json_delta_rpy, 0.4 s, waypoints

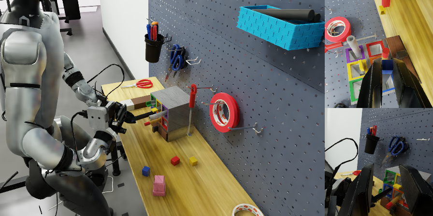R 188 -66 198, 49 80 34, 83 -55 11, 31. L 237 32 73, 77 -60 -22, -7 25 -96, 12. Camera 162 -711 605, 20 81 -55, 97 -24 0

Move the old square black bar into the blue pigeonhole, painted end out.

{"right": {"position": {"x": -0.1, "y": 0.2, "z": 0.0}, "grip": 0.39}, "left": {"position": {"x": 43.1, "y": 10.3, "z": -6.7}, "rotation": {"roll": -0.6, "pitch": 1.6, "yaw": 0.8}, "grip": 0.00}}
